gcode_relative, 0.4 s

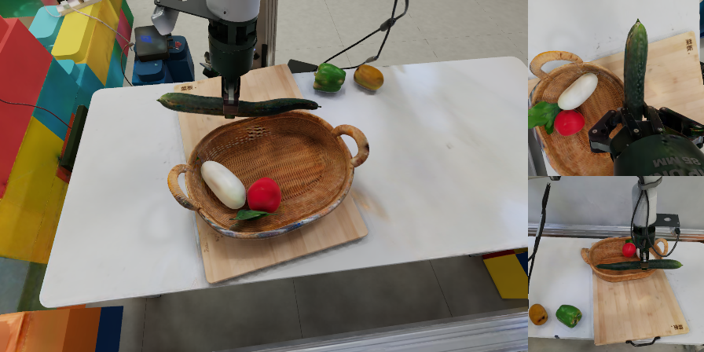R 583 -82 143, 5 -13 -99, -91 -41 1, 33. Camera 909 117 555, -42 -15 -89, -35 94 1

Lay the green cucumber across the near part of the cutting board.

G91 G1 X-62.5 Y-58.0 Z-53.7 A5.7 B2.4 C1.9 S0.0
